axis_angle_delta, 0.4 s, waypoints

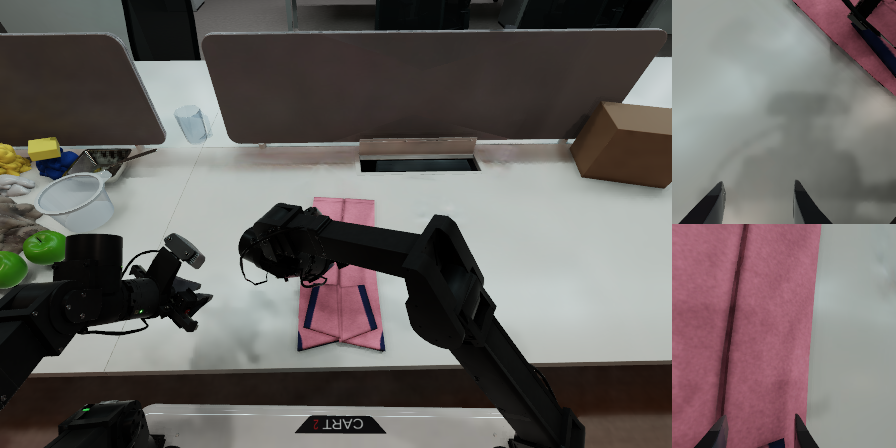R 332 0 70, 52 -46 -72, 8 -81 58, 33. L 229 246 112, 51 -42 -75, -63 -78 1, 33. Camera -50 0 621, 66 1 -75, 1 -100 0

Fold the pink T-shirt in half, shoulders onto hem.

right position: -4.3 -1.9 1.1; rotation: 0.56 0.09 0.82 26.6; gripper: 3.4
left position: -0.4 -1.5 -0.4; rotation: -0.30 -0.13 -0.95 3.4; gripper: 3.4
